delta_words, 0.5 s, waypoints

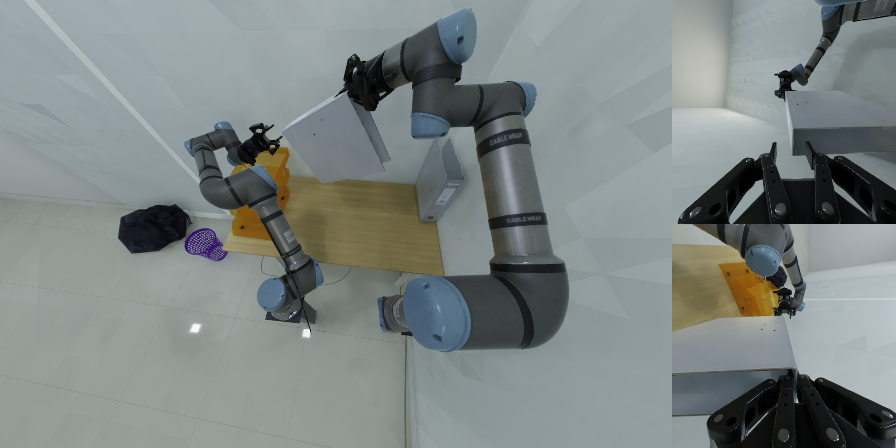R 11 281 625, -64 50 58, -47 -85 22, 4. L -273 472 738, 85 -51 -11, 48 85 -23, 48. Camera 963, -4 86 52, 100 4 0

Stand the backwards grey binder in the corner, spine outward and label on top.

R up 1 close 4 L right 68 up 30 near 1 tipright 2 close 1
